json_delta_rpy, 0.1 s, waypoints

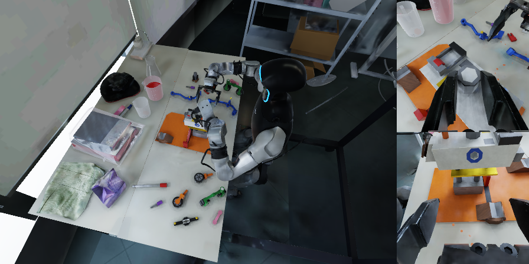R 273 -128 122, 12 89 -44, 99 -14 -1, 82. L 289 -17 164, 54 -67 -51, -78 -62 0, 22. Camera 200 532 902, 9 -53 -85, -99 -16 0

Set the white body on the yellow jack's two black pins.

{"right": {"position": {"x": 0.2, "y": 0.4, "z": 0.4}, "rotation": {"roll": 0.2, "pitch": -0.1, "yaw": 0.1}}, "left": {"position": {"x": -2.2, "y": 1.5, "z": -7.2}, "rotation": {"roll": 0.1, "pitch": 0.0, "yaw": 0.2}, "grip": 0.00}}
